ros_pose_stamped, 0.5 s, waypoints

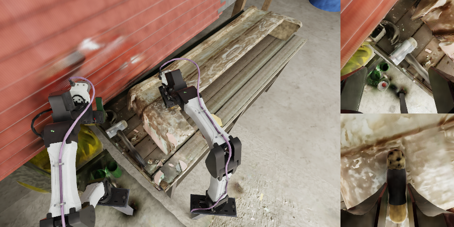R 409 -6 241, 59 35 -73, 54 -84 2, 25. L 273 297 311, 82 1 -57, 3 -100 2, 87. Camera -126 -36 965, 54 2 -84, 7 -100 3
right_pose: {position: {x: 0.4091, y: -0.0061, z: 0.2409}, orientation: {x: -0.891, y: -0.265, z: -0.356, w: 0.092}}
right_gripper: {position: 0.0248}
left_pose: {position: {x: 0.2726, y: 0.2974, z: 0.3114}, orientation: {x: 0.886, y: 0.015, z: 0.464, w: 0.001}}
left_gripper: {position: 0.0870}

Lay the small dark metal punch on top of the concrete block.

right_pose: {position: {x: 0.4154, y: -0.0021, z: 0.2411}, orientation: {x: -0.881, y: -0.275, z: -0.368, w: 0.113}}
right_gripper: {position: 0.0000}
left_pose: {position: {x: 0.2726, y: 0.2973, z: 0.3115}, orientation: {x: 0.885, y: 0.015, z: 0.464, w: 0.001}}
